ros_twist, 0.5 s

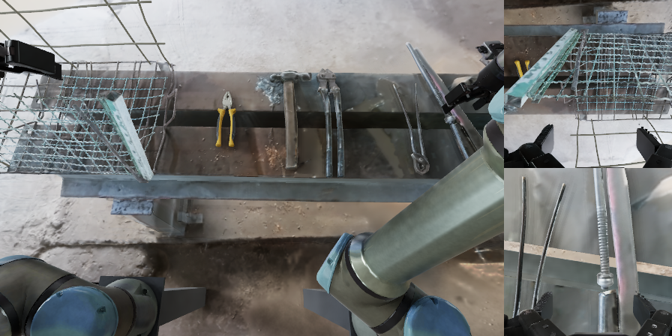R 541 -572 83, -2 4 -100, 14 -99 -4, 87. L 372 357 413, 45 -1 -89, 2 100 0, 88. Camera 73 -2 763, 38 2 -93, 2 -100 -1

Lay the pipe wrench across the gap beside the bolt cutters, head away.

right_twist: {linear: {x: -0.065, y: -0.073, z: 0.002}, angular: {x: 0.01, y: 0.00, z: 0.01}}
right_gripper: {position: 0.088}
left_twist: {linear: {x: 0.000, y: 0.000, z: 0.000}, angular: {x: 0.00, y: 0.00, z: 0.00}}
left_gripper: {position: 0.088}
